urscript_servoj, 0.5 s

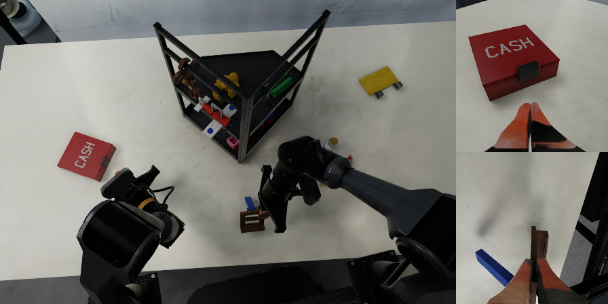R joints 33 107 -64 29 63 112, 173 -30 91, -34 25 -91, -94 -4 34, 6. L joints -41 113 -21 -82 -62 4, 302 330 45, 68 57 -46, 64 -77 0, 0. Camera 73 59 874, 31 -2 -95, -8 -100 -1
servoj([0.5836, 1.8623, -1.1085, 0.5141, 1.0971, 1.9602]) # right
rq_move(240) # right
servoj([-0.7133, 1.9775, -0.3663, -1.4335, -1.0736, 0.0725]) # left
rq_move(255) # left

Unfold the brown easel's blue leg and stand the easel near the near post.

servoj([0.5868, 1.8891, -1.0753, 0.5293, 1.0352, 1.9197]) # right
rq_move(255) # right
